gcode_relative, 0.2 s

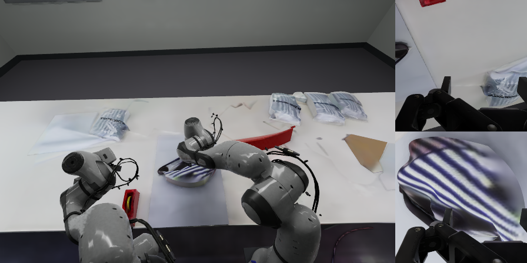R 519 41 192, -3 0 -100, -82 57 3, 89. L 421 478 342, 46 14 -88, 14 96 23, 89. Camera -47 33 1131, 65 -2 -76, -5 -100 -2

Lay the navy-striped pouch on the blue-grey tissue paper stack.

T1 G91 G1 X-3.4 Y-19.3 Z7.4 A0.3 B0.1 C0.2 S88.3
T2 G91 G1 X0.0 Y0.0 Z0.0 A0.0 B0.0 C0.0 S88.8
